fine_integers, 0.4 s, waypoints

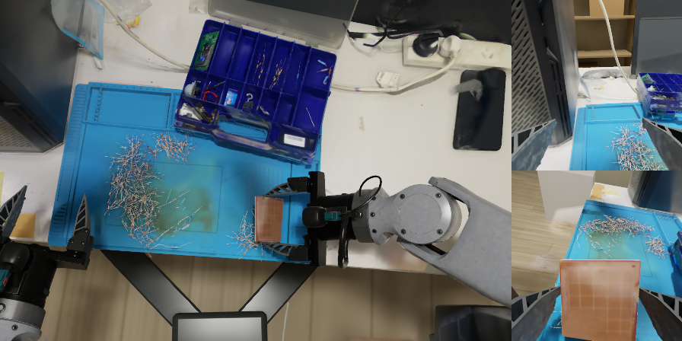R 269 -84 71, 9 82 -56, 99 -2 14, 71. L 289 227 147, 96 -13 -25, -14 -99 -1, 83. Camera 137 -16 858, 26 -6 -96, -2 -100 6
26918,-8442,7068,-16297,-17184,-10031,7102,28935,22678,14743,24172,-1702,18730,8258

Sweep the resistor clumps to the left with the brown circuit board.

26281,-8925,7222,-16277,-17188,-10016,3035,28932,22665,14753,24168,-1689,18732,8260
